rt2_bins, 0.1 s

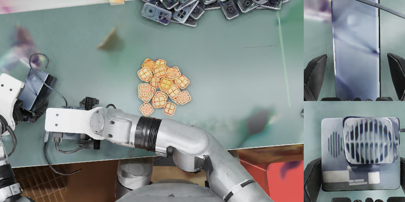R 187 216 30, 3 56 -82, 100 -5 0, 83. L 251 339 37, 57 -26 -78, -41 -91 0, 74. Camera 150 1 849, 11 6 -99, 1 -100 -5

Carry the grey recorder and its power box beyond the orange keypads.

0 128 128 128 128 128 128 127 128 128 128 128 128 126 153
